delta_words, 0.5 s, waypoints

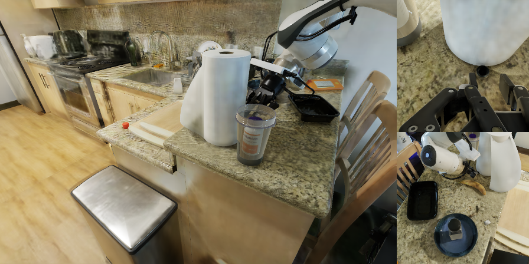R 176 328 619, -59 76 -28, -47 -3 88, 35. Camera 377, -1 53 85, 100 2 0

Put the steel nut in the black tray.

R left 2 down 7 cw 2 tipright 1 close 1
